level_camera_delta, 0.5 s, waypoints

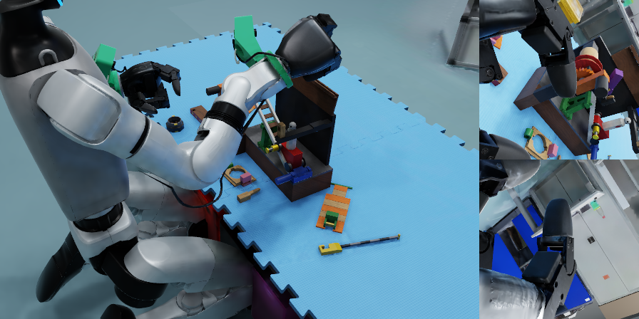R 142 367 795, 51 49 70, 52 -83 20, 25, tips 6 69 125, 3 103 118, -42 46 51. L -152 501 833, 60 18 -78, -77 40 -50, 51, tips -8 -57 130, -9 -116 125, -46 -48 60. Camera 655, 0 62 79, 100 0 0

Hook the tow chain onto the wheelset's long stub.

R556554419532549534507i500499500m500500500 L500500500500500500506t500500500
